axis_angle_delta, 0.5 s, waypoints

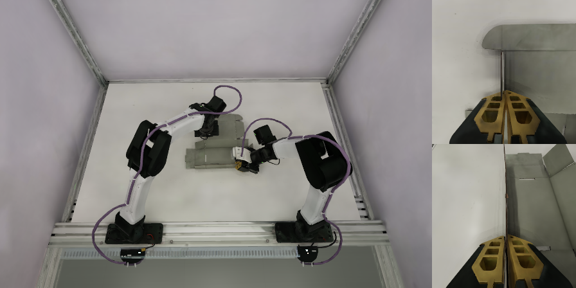R 265 -80 15, -2 69 -72, 100 3 -1, 1. L 412 52 51, 34 4 -94, 3 -100 -3, 1. Camera -157 11 955, 49 0 -87, -1 -100 0

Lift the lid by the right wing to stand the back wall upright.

right position: 0.0 0.0 0.0; gripper: 0.0
left position: -2.5 -0.2 -0.3; rotation: -0.12 0.99 -0.01 8.0; gripper: 0.0
